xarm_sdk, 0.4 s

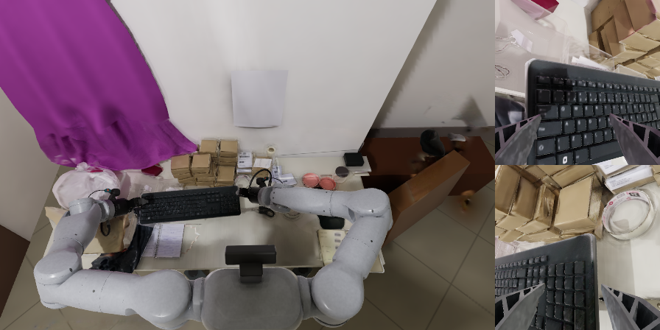R 471 23 130, 44 57 -69, 8 -79 -61, 49. L 430 441 129, 49 -47 -73, 0 -84 54, 61. Camera -134 13 1246, 56 -1 -83, -2 -100 0
right.set_servo_cartesian([471.0, 22.6, 130.2, -138.6, -22.9, -13.4])
right.set_gripper_position(501)
left.set_servo_cartesian([429.5, 441.4, 128.9, 143.3, -24.7, 17.0])
left.set_gripper_position(628)

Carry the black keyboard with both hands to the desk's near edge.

right.set_servo_cartesian([470.1, 30.4, 128.9, -138.0, -22.6, -13.9])
right.set_gripper_position(508)
left.set_servo_cartesian([430.3, 454.1, 122.7, 142.4, -24.4, 19.3])
left.set_gripper_position(640)
